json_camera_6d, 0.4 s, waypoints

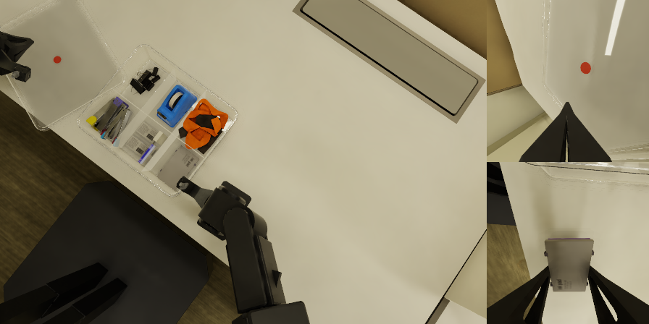R -37 108 761, 1 15 99, 54 -83 12, 55. L -517 -289 821, 41 -47 78, -44 65 63, 0. Camera 832, 0 -12 -99
{"right": {"position": [-0.037, 0.108, 0.761], "rotation": [-0.841, -0.534, 0.088, 0.541, -0.833, 0.116], "gripper": 0.055}, "left": {"position": [-0.517, -0.289, 0.821], "rotation": [0.799, 0.598, -0.063, -0.436, 0.648, 0.625], "gripper": 0.000}}

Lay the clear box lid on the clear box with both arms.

{"right": {"position": [-0.071, 0.073, 0.732], "rotation": [-0.546, -0.831, 0.109, 0.838, -0.543, 0.060], "gripper": 0.045}, "left": {"position": [-0.517, -0.289, 0.821], "rotation": [0.799, 0.598, -0.063, -0.436, 0.648, 0.625], "gripper": 0.000}}
